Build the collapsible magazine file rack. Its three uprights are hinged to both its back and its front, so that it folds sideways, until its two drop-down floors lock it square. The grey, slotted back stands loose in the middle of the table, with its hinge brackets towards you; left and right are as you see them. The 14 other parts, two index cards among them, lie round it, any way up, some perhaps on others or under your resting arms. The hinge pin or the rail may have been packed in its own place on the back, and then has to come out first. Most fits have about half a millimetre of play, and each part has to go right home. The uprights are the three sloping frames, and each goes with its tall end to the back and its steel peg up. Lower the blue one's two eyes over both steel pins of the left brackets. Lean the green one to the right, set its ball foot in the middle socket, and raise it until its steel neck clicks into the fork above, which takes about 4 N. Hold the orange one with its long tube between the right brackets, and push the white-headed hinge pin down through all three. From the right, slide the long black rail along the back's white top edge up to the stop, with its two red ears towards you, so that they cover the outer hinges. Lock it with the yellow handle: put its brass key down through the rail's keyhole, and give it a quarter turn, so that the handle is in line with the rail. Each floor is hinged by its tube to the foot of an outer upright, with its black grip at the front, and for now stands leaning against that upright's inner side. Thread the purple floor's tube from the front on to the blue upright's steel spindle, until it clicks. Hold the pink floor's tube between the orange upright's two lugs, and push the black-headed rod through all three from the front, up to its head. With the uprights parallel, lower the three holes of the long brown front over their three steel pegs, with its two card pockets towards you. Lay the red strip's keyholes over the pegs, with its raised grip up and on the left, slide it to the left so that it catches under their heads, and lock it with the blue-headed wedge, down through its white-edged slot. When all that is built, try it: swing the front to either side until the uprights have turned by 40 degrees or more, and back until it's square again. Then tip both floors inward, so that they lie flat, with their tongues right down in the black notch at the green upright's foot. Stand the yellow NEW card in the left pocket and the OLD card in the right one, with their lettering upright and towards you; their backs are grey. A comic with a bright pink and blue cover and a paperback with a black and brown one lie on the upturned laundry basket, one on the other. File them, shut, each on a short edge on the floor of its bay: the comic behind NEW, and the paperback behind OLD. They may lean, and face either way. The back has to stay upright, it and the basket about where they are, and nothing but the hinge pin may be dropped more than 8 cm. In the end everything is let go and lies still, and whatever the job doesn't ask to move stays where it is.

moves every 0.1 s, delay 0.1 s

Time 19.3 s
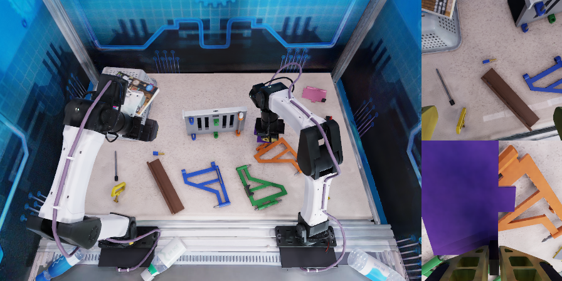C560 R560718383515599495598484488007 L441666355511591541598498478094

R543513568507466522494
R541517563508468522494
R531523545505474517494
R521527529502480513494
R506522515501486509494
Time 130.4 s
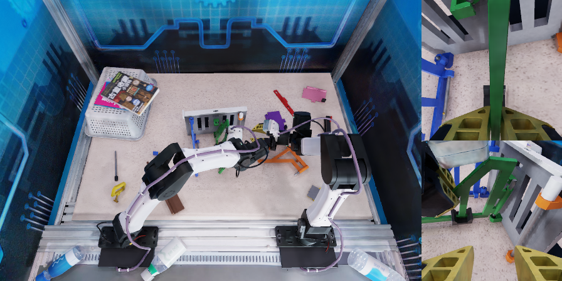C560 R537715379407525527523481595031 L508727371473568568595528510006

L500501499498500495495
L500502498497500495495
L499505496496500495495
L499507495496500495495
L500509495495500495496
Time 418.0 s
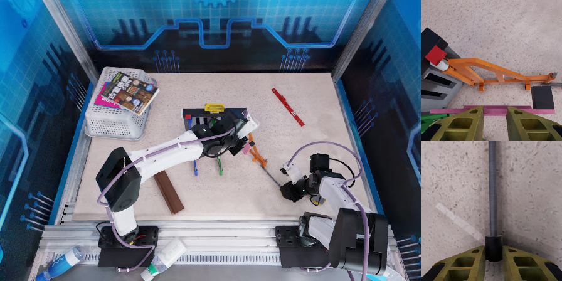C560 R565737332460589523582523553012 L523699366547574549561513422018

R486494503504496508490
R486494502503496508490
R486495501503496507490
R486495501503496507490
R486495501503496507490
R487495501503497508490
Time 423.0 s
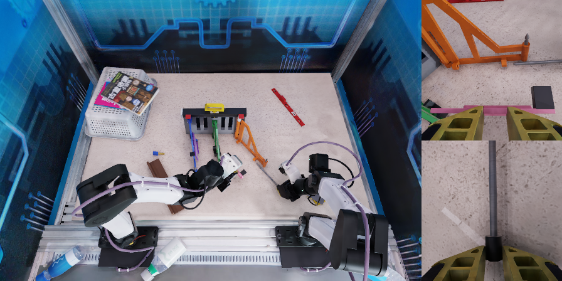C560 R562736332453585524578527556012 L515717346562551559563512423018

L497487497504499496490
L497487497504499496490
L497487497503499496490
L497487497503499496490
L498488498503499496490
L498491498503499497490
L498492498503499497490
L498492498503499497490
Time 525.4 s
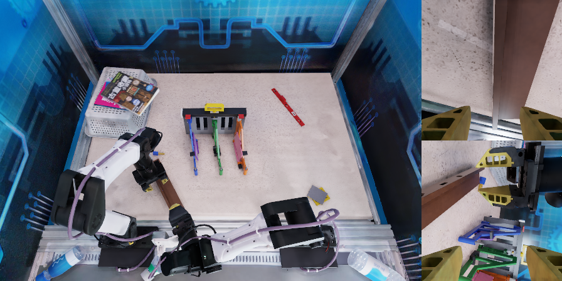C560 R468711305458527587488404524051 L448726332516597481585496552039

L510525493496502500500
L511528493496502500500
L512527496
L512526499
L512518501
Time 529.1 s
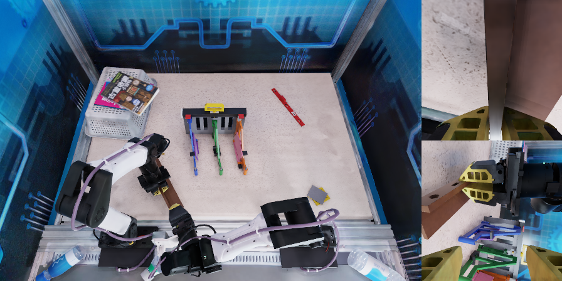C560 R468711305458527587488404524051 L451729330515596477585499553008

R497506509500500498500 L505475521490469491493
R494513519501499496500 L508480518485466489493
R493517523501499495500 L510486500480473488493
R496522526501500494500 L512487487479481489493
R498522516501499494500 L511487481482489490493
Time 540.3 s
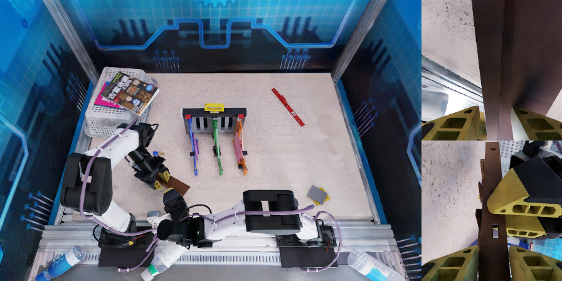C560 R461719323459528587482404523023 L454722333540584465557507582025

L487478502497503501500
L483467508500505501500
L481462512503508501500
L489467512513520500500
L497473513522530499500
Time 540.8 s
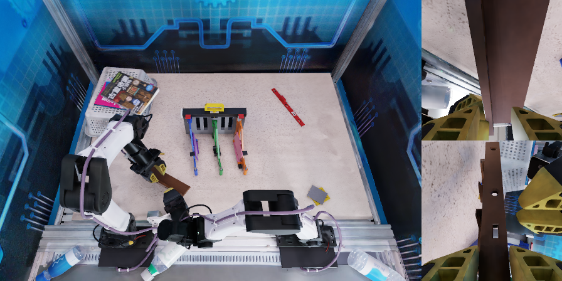C560 R461719323459528587483404523023 L451712338540586468562501579025

R506500499492496506490 L506479509528539498500
R511499497483492513490 L512483509531544497500
R525496494472487518490 L516486509533546497500
R531489491463484523490 L518488514536547497500
R536488486458482522490 L520489517537547497500
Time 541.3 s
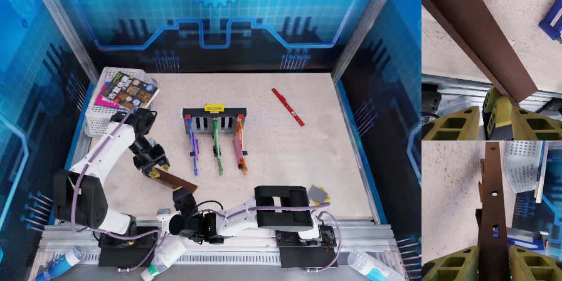C560 R474718324448540575492410543023 L458704337534592482592472528025

R537493481456480520490 L522490517538547496500
R539500476454478516490 L523491517538546497500
R541506472453476512490 L525491516538546497500
R539503475453476511490 L527489517539546497500
R536498477454476510490 L529488518540546496500
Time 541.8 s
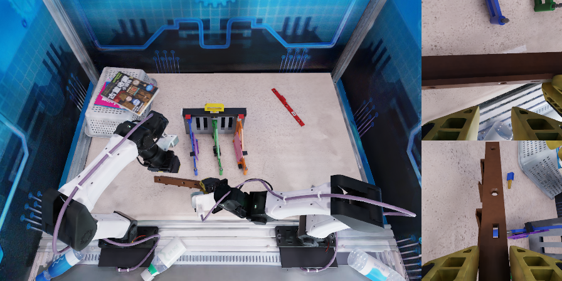C560 R493712326429554546501436576023 L466701335535594498588466468025

R533494481456476510490 L531487518540546495500
R532493482458476510490 L533485518541546495500
R533495484458476511490 L534483517540544494500
R533492486459477512490 L534482516540542494500
R532489499462482516490 L530483515535535494500
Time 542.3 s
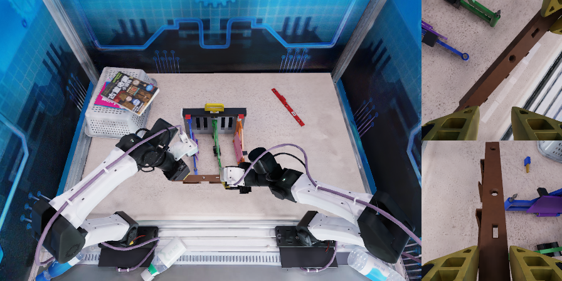C560 R512712335421559516502476597023 L475698334546588511552484416025

R531489512464487518490 L527484514531529495500
R525503516471492515490 L521486514524520495500
R517511516477495512490 L517488514520515496500
R503512504484493510490 L513489514515508496500
R496510501489494509490 L511490513512505496500
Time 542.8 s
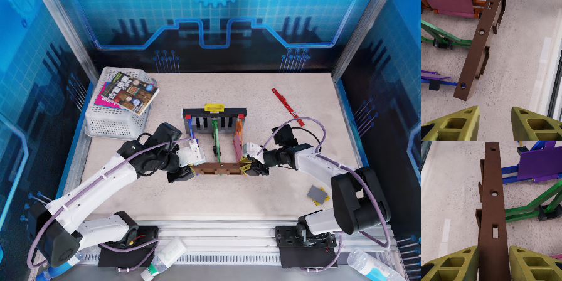C560 R525718348417555502505505600023 L480697335552584516527502404025

R493500497492494509490 L509491513509502496500
R492493496494495509490 L508492512508501497500
R492490495495495508490 L508492512508501497500
R492490495495495508490 L508492512508501497500
R492489495495495508490 L508492512507500497500
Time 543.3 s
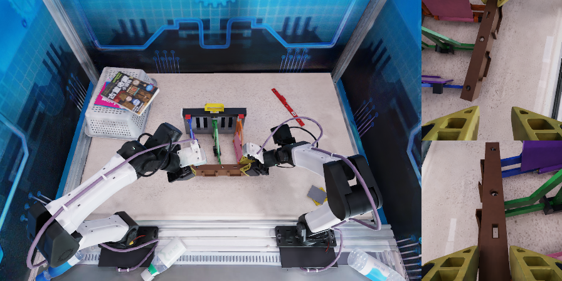C560 R525721349417555500504507600023 L480696335552584517525504403025

R492490495495496508490 L508492512507500497500
R492490495494496508490 L508492512507500497500
R493490495494496508490 L508492512507500497500
R493490495494496508490 L508492512507500496500
R492490495494496508490 L508492512507500497500
R492490495494496508490 L507493511506500497500
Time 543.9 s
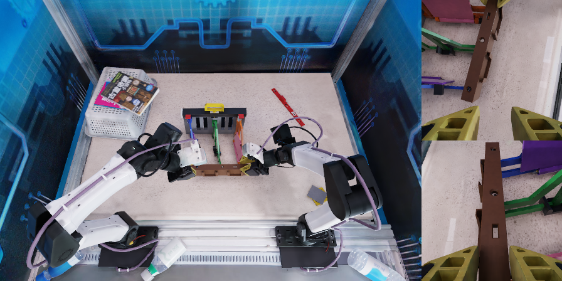C560 R525721349417555500504506600023 L481696335553583517525505403025

R493490495494496508490 L506494510506500497500
R492490495494496508490 L506494510506500497500
R492490495494496508490 L506494510506500498500
R492490495494496508490 L505494509505500498500
R492490495494496508490 L505495509505500498500
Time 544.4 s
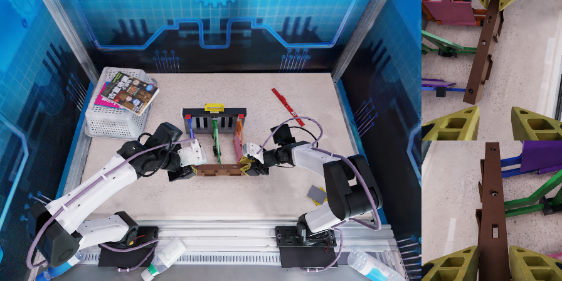C560 R525721349417555500504506600023 L481696336554583518524505403025

R492490495494496508490 L505495509505499498500
R493490494495496508490 L505495509505499498500
R494491494495496507490 L505495509505499498500
R496493492495497506490 L505495509505499498500
R497494492495497505490 L505495509505499498500
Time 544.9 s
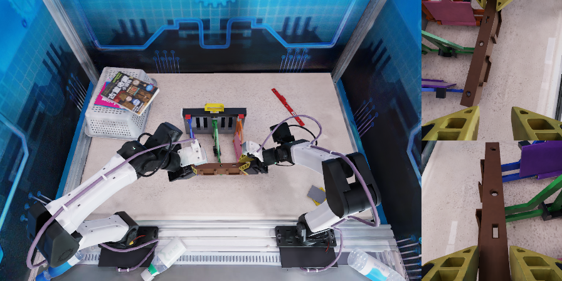C560 R524720350415553498502508600023 L481696336554582519524506403025

R497495491496497505490 L504495508504499498500
R497495491496497505490 L503497506503499499500
R497495491496498505490 L502498503
R497496491496498504490 L501499502
R497495489495497505490
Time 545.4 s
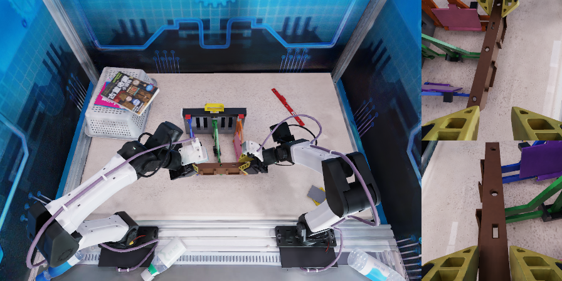C560 R524719350415552498502508600023 L482695337555581522525509403025

R496493488494497506490
R496494488494497506490
R497494488494497506490
R498496490495498504490
R498497492496498503490
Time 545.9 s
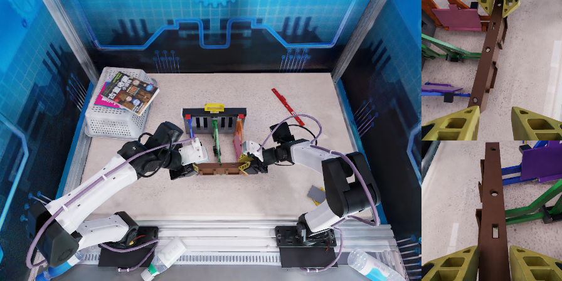C560 R524719349414551497502508600023 L482695338555581522525509404025

R499497492496498503490
R499497492496498503490
R499497492496498503490
R499497492496498503490
R499497492496498503490
R498497493496498503490
R498497494497499503490
R498498496
R499499497
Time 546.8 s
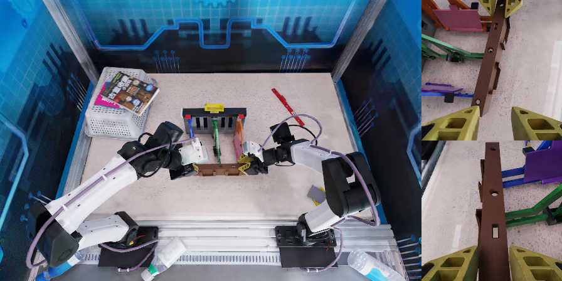C560 R523718348413550495500510600023 L482695338555581522525510404025

R499499497
R499500497
R499500497
R499500497
R499500497
R499500497
R500500497
R500501497
R500501498
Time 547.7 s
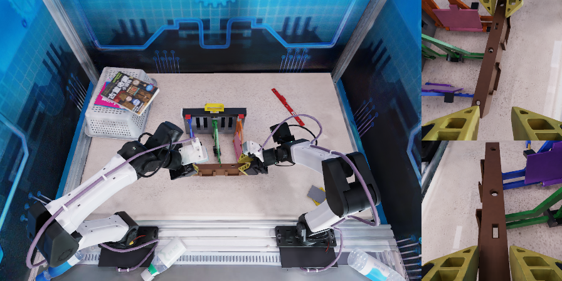C560 R523718348413549495500510599023 L482695338555581522525509404025

R500501498
R500501498
R500502498
R500501498
R500502498
R500502498
R500502498
R502503499
R503504501
R504506502
R505506503500501500490
R503506503
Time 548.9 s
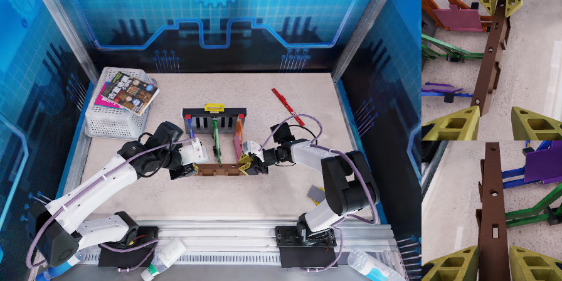C560 R524719349413549495501512599023 L482695338555581522525509404025

R502505503
R501507502
R501507502
R500505503
R500503502503499501490
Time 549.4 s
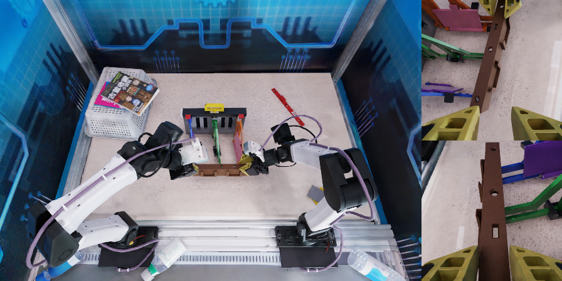C560 R525721349413549495502514599023 L482695338555581522525509404025

R500502502503499501490
R500502501
R500502502
R501502502
R501502502
R501502502
R500502501
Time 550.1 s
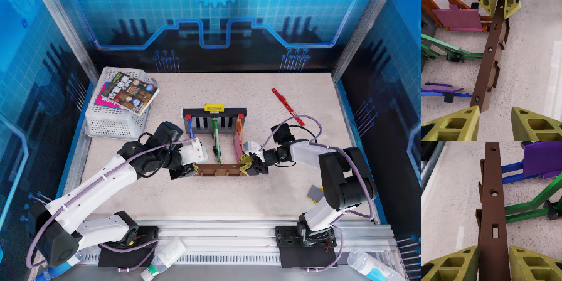C560 R525721349413549495501513599023 L482695338555581522525509404025

hold
hold
hold
hold
hold
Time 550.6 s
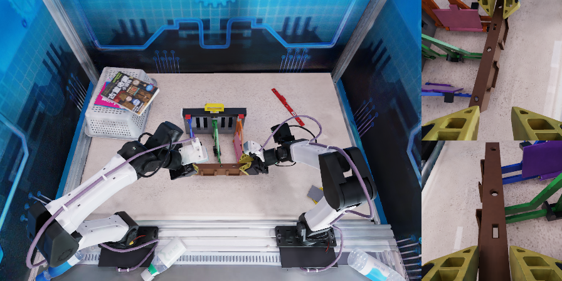C560 R524721350413548495501511599023 L482695338555581522525509404025

R501502499
hold
hold
hold
R500502499
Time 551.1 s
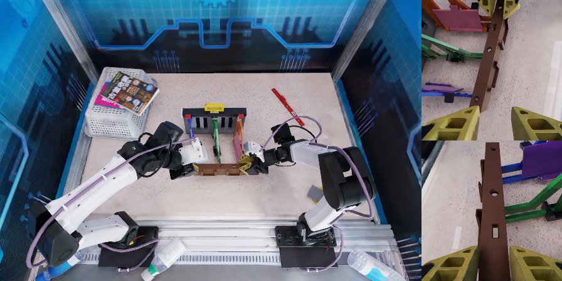C560 R525721350412548495500511599023 L482695338555581522525509404025

R500503499
R500504499501500500490
R500503500
R500503500
R500503501
R500503501502500500490
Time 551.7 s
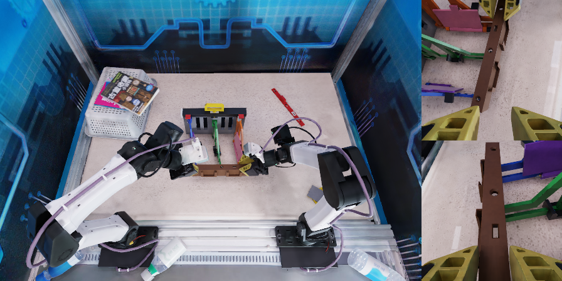C560 R525723349412548496500510600023 L482695338555581522525509404025

R500504501
R500504501
R500504500502500499490
R500503500
hold
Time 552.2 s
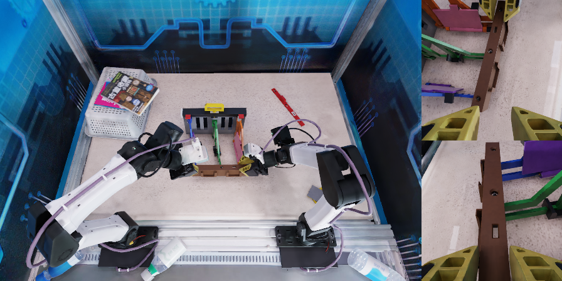C560 R525724349412548496500508600023 L482695338555581522525509404025

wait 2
R500502500
R500504500502500499490
R500505500
R500506500503500499490
R500506500
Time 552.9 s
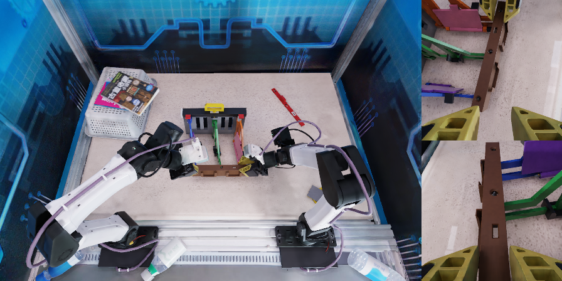C560 R525724349412547497500506600023 L482695338555581522525509404025

R500507499502501499490
R500507499502501499490
R500508499
R500509499501501498490
R500509499501501497490
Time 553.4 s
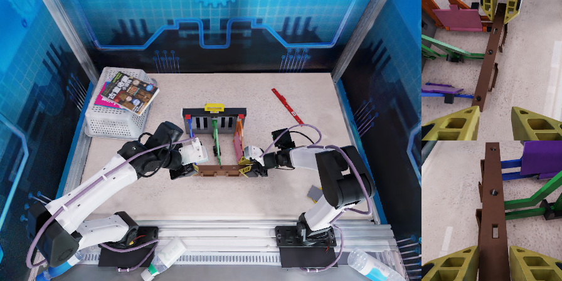C560 R525725349411546500500501600023 L482695338555581522525509404025

R500510500501501497490
R501511500501501497490
R501509500500501497490
R501507500500501497490
R501506500500501497490
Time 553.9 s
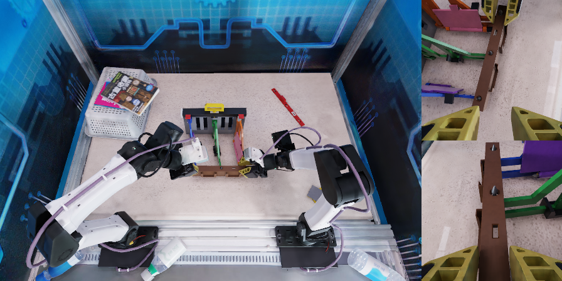C560 R525727349411546500500500600023 L482695338555581522525509404025

R501505500500501497490
R501505500500501497490
R501505500499501497490
R501505500499501497490
R501505500499501497490
R500505500499501497490
R500505500499501497490
R501505500500501497490
R501505501500501497490
R501505501500501497490
R501504501500501497490
R501504501500501497490
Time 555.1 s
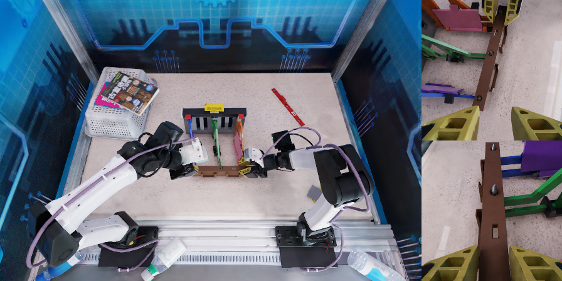C560 R525727349411547500500500600023 L482695338555581522525509404025

R501504501
R501504501
R501504501
R501504501
R501503501
R501503501
R501503501
R501503501
R501503501
R501503501
R502506501499501496490
R503508500499502495490
R504511500499502494490
R505513500499503492490
R506515499498503491490
R507518499498503490490
R507518499498503490490
R506517500498503490490
R506517500499503490490
R506517500499503490490
R507517500499503490490
R506517500499503490490
R507517500499503490490
R507517500499503490490
R505515500499503491490
R504512500499502492490
R503510500499502493490
R502508500499501494490
R501505500499501495490
R499503499499500496490
R500503499499500496490
R500503499499500496490
R500503500499500496490
R501503500500501496490
R501503500500501496490
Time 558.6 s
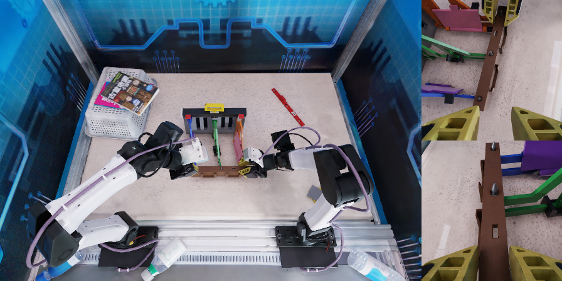C560 R524727349412547500500500600023 L482695338555581522525509404025

R501503500500500496490
R501503500500500496490
R501503500500500496490
R500499499500500499490
R499496499500499502490
R499497499
R500499500500500500490
R500499499499500500514
R500499499499500500513
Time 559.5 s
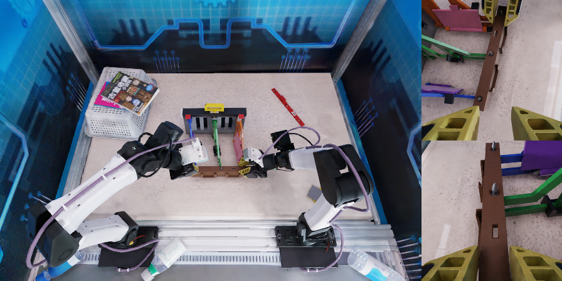C560 R524727349412547500500500600025 L482695338555581522525509404025

R500499499499499500510
R500498499
R499498499
R499498499
R499497500
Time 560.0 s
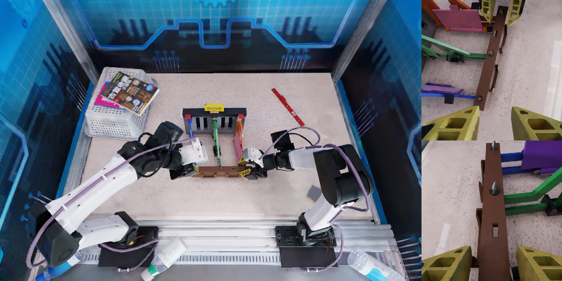C560 R525728349412548500500500600035 L482695338555581522525509404025

R499497500
R508492497500498501500
R516486494500496502500
R523480495500497502500
R527474498501498503500
R527472501499501503500
R527473503497503502500
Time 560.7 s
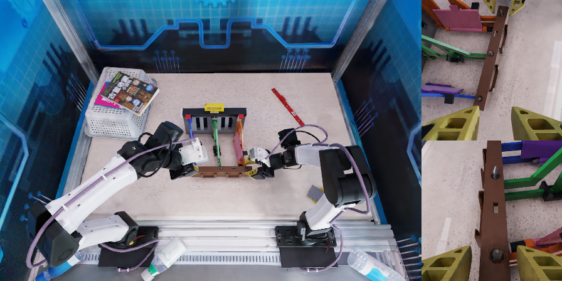C560 R533726350414551500500500600035 L482695338555581522525509404025

R536475525494513500500
R544476545493522498500
R551481567493529495506
R554490577492533494506
R553499581489535494500
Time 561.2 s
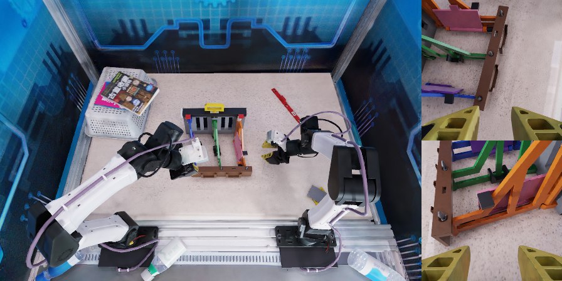C560 R550719369420556521526502597040 L482695338555581522525509404025

R553503584490536494500
R553503588493537494500
R554503591495537493500
R554504591497538494500
R555504592498539494500
